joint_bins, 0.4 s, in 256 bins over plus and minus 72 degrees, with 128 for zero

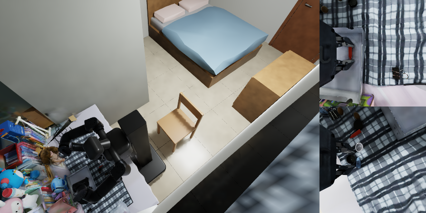R joints -85 -15 156 -133 161 -53 -8, 155 -159 15, -1 0 -100, -51 -86 0, 41. L joints -79 6 -128 -74 -120 -46 20, 415 51 15, 0 0 -100, 100 -4 0, 45. Camera -88 562 1846, -31 -41 -86, -80 60 0

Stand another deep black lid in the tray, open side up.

129 128 128 130 128 129 128 101 131 131 134 127 120 124 131 81
